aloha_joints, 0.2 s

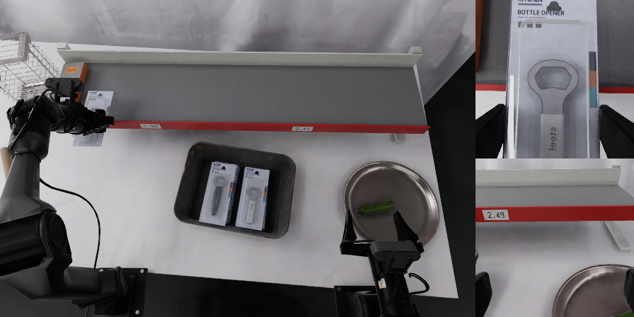R joints 1 2 0 1 15 0, 184 -282 179, 98 7 -20, 7 -100 1, 98. L joints 18 92 -71 -12 49 23, 379 402 180, 45 2 -90, 6 -100 0, 68. Camera 1 -5 881, 40 4 -92, 7 -100 -1
[0.321, 1.609, -1.246, -0.213, 0.858, 0.397, 0.69, 0.019, 0.031, 0.001, 0.013, 0.264, 0.000, 1.00]

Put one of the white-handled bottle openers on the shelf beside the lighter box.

[0.327, 1.665, -1.315, -0.233, 0.848, 0.413, 0.62, 0.019, 0.031, 0.001, 0.013, 0.264, 0.000, 1.00]
